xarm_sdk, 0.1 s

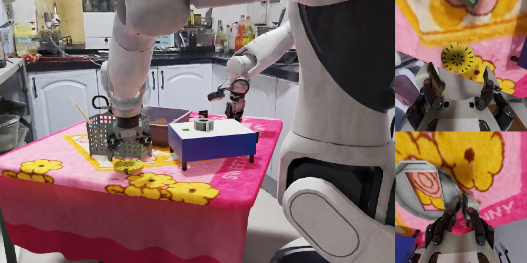R 485 -372 17, 20 -7 -98, -26 -96 1, 3. L 502 198 52, 20 -24 -95, -74 -68 1, 102. Camera -159 890 395, 52 -81 -28, -84 -54 0
right.set_servo_cartesian([485.0, -372.2, 17.3, 179.3, -12.2, -15.2])
right.set_gripper_position(19)
left.set_servo_cartesian([501.8, 198.3, 52.5, 179.2, -17.9, -47.2])
left.set_gripper_position(686)

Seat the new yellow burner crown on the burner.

right.set_servo_cartesian([485.1, -372.4, 17.3, 179.3, -12.1, -15.2])
right.set_gripper_position(0)
left.set_servo_cartesian([504.0, 201.6, 52.5, 179.4, -18.0, -47.0])
left.set_gripper_position(690)
